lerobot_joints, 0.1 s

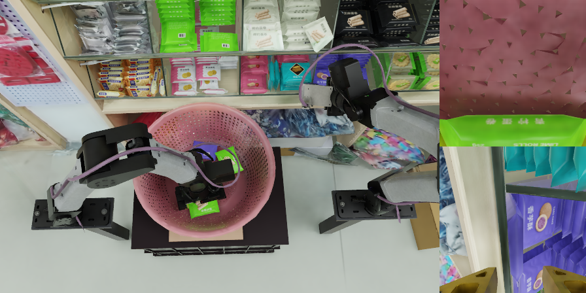R joints 24 76 35 -14 15 -70, 306 -311 83, 61 -1 -79, 79 -1 61, 30. L joints -78 128 63 -25 9 -91, 47 62 -95, -15 -3 -99, 24 -97 0, 83. Camera -173 -3 979, 34 1 -94, -3 -100 -2
{"right_j1.pos": 24.2, "right_j2.pos": 76.2, "right_j3.pos": 35.3, "right_j4.pos": -14.0, "right_j5.pos": 15.3, "right_j6.pos": -69.6, "right_grip.pos": 32, "left_j1.pos": -77.6, "left_j2.pos": 127.9, "left_j3.pos": 62.8, "left_j4.pos": -24.7, "left_j5.pos": 8.8, "left_j6.pos": -91.4, "left_grip.pos": 88}

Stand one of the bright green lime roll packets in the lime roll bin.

{"right_j1.pos": 26.5, "right_j2.pos": 70.6, "right_j3.pos": 36.5, "right_j4.pos": -24.8, "right_j5.pos": 16.5, "right_j6.pos": -66.0, "right_grip.pos": 33, "left_j1.pos": -77.0, "left_j2.pos": 123.4, "left_j3.pos": 62.2, "left_j4.pos": -29.0, "left_j5.pos": 8.3, "left_j6.pos": -90.3, "left_grip.pos": 85}
